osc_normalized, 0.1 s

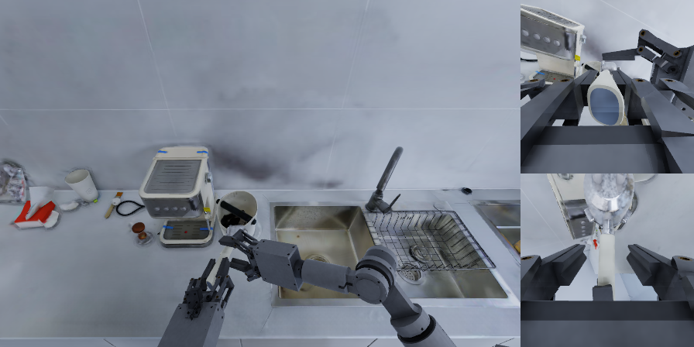R 438 82 405, 44 79 -44, -38 -28 -88, 59. L 390 99 424, 95 -17 -26, -8 -94 32, 20. Base. Camera 105 2 988, 73 0 -68, 0 -100 0

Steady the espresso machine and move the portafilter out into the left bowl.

[0.000, 0.000, 0.000, 0.000, 0.000, 0.000, 0.48, 0.000, 0.000, 0.000, 0.000, 0.000, 0.000, 1.00, 0.000, 0.000, 0.000]
